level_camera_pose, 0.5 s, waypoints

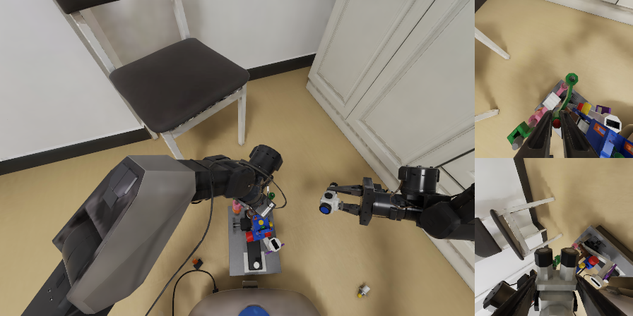R 261 481 159, -87 40 30, 18 81 -55, 46. L 51 520 163, 18 97 17, 71 -1 -71, 11. Camera 823, 0 86 51, 100 0 0
R565620290413540530518581445046 L513630291518597517571499429011

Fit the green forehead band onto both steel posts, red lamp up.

R565620290413540530518581445028 L513630290517597519576499436000
